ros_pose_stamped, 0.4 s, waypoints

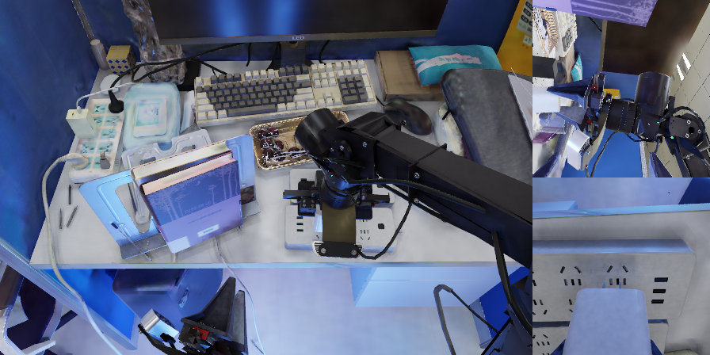R 335 -178 105, 16 -1 -99, 25 97 3, 48. L 193 3 189, 86 -51 7, 1 16 99, 53. Camera 12 -10 718, 56 -10 -82, -19 -98 -1
right_pose: {position: {x: 0.3346, y: -0.1775, z: 0.1051}, orientation: {x: 0.124, y: 0.989, z: 0.004, w: 0.080}}
right_gripper: {position: 0.0481}
left_pose: {position: {x: 0.1935, y: 0.0032, z: 0.1892}, orientation: {x: 0.567, y: 0.379, z: 0.318, w: 0.659}}
left_gripper: {position: 0.0534}

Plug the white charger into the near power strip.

right_pose: {position: {x: 0.3389, y: -0.1793, z: 0.0975}, orientation: {x: 0.122, y: 0.989, z: -0.013, w: 0.079}}
right_gripper: {position: 0.0036}
left_gripper: {position: 0.0543}
